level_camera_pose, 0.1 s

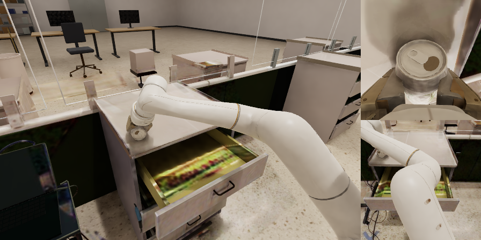R -185 450 708, -38 82 43, -91 -23 -35, 57. Camera 1244, 0 50 86, 100 0 0
R454612427462582543409477465057

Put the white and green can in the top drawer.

R454610427463582543409477465049
